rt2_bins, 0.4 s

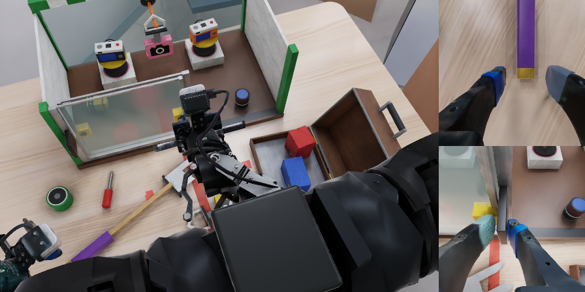R 366 -25 135, 87 -5 -50, -5 -100 0, 15. L 198 275 46, 24 -53 -81, -91 -40 0, 37. Camera -51 66 787, 45 -16 -88, -34 -94 0

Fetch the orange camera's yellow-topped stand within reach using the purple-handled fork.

0 121 130 134 129 128 130 163 132 123 108 127 128 128 149
